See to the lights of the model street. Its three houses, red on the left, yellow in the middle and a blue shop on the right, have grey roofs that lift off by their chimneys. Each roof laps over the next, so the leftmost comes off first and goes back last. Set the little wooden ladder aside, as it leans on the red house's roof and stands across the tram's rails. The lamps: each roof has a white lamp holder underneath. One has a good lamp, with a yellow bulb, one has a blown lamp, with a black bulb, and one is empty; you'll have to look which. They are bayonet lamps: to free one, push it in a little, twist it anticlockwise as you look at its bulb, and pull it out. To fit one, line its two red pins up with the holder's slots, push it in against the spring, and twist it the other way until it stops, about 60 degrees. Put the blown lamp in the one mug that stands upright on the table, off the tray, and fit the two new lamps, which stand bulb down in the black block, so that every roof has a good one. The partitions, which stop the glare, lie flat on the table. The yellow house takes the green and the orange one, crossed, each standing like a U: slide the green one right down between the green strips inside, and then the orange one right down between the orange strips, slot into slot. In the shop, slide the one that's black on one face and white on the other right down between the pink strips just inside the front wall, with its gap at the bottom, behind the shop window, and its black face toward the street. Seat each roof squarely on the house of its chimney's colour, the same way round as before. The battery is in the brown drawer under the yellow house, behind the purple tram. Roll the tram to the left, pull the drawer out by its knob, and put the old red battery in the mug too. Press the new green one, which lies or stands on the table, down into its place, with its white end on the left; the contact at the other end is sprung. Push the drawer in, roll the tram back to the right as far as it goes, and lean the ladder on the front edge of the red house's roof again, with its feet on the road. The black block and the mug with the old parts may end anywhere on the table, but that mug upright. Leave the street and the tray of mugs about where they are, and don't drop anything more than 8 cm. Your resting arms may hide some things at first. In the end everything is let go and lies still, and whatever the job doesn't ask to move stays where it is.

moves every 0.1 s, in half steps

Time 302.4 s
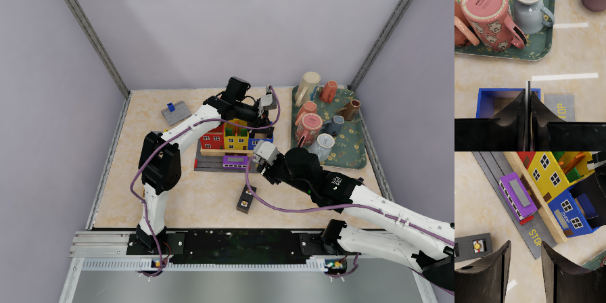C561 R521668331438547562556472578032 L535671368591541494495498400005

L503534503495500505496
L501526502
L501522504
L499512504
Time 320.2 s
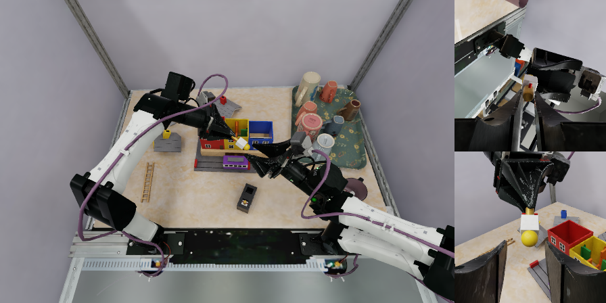C561 R510640329422472556553518583041 L500640339589546499545414523012

R471436532510500519500 L500496500
R475440526511500515500 L501496498
R480440520511500513500 L501496498
R484444514509500513500 L500496500
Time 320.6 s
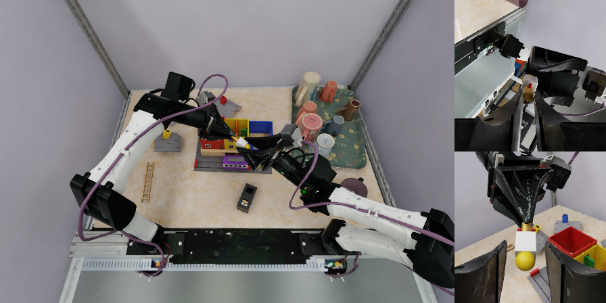C561 R505639334422471556552519583041 L500640339589546499545414523012

R492478508503500505500 L500496500
R495512505497500497500 L501496498
R497512503 L501496498
R498508501 L500496500
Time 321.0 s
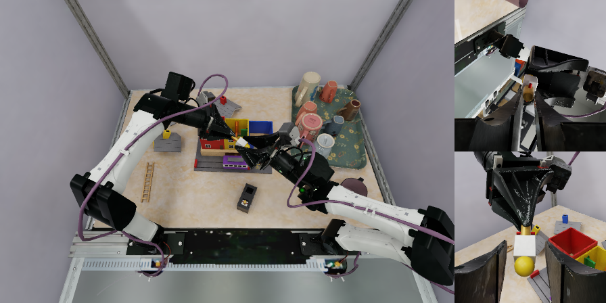C561 R503639335422472556552519583041 L500640339589546499545414523012

R498508501 L500496500
R500506500 L501496498
R500502500 L500496500
L500496500
L500496500
L501496498
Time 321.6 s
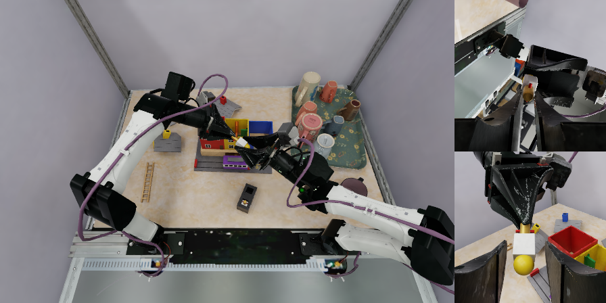C561 R503640335422473556553519583041 L500640339589546499545414523012

L501496498
L500496500
L500496500
L501496498
L501496498
R500500500500500500460 L500496500
R500500500500500500460 L501496498
R500500500500500500472 L501496498
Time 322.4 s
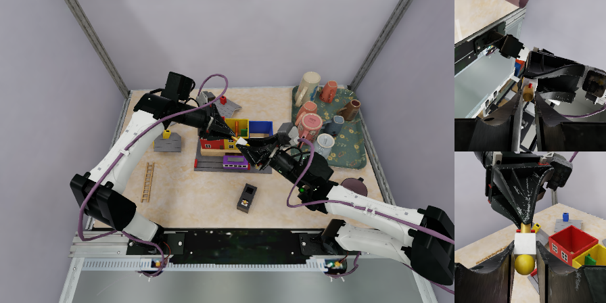C561 R503640335422473556552519583021 L500640339589546499545414523012

R500500500500500500479 L501496498
R500500500500500500479 L501496498
R500502500500500500479 L501496498
L501496498
L501496498
L501496498
L501496498
L501496498
L500496500
L501496498
L501496498
L500496500
L501494498
L501494498
L500494500
L498494499
L501494498502500499521
L501494498502500499521
